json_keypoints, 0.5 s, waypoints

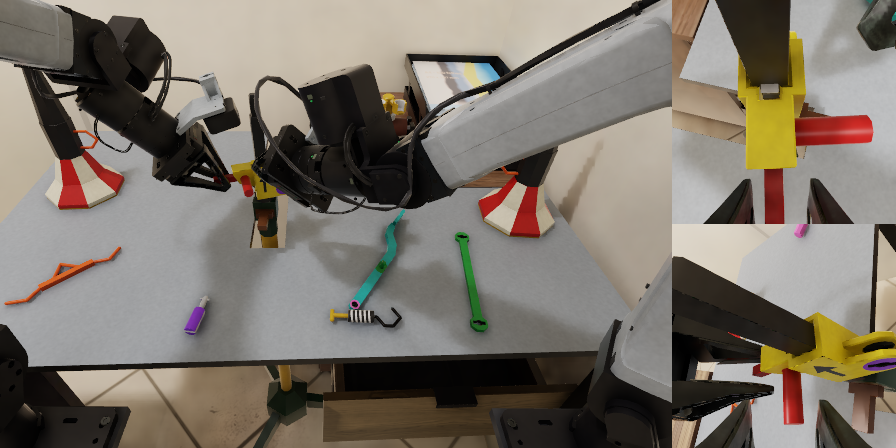R 297 66 154, 62 65 -43, 19 -66 -73, 32. L 325 143 121, 18 -61 -77, -96 -28 0, 28. Camera -166 -14 465, 75 -2 -66, -1 -100 3
{"right": {"points": [222.6, -12.8, 205.7, 292.1, 83.0, 173.0, 302.2, 48.5, 135.1]}, "left": {"points": [303.9, 216.2, 214.2, 302.4, 136.6, 121.3, 348.5, 150.0, 121.4]}}

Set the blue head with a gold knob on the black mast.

{"right": {"points": [211.7, -18.2, 198.3, 277.7, 79.0, 162.2, 287.8, 43.3, 123.8]}, "left": {"points": [299.8, 228.3, 233.6, 300.0, 147.5, 141.5, 346.6, 161.5, 142.2]}}
